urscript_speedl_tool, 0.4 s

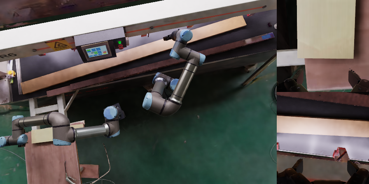R 253 1308 653, -17 88 44, -93 0 -36, 88. L -1017 1649 -167, 0 100 0, 12 0 -99, 88. Camera 1701, 0 99 15, 100 0 0

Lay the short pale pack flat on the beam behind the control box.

speedl(in_tool([0.000, 0.000, 0.000, 0.00, 0.00, 0.00]), a=5) # right
rq_move(0) # right
speedl(in_tool([0.001, -0.001, 0.026, 0.00, 0.00, 0.00]), a=5) # left
rq_move(0) # left
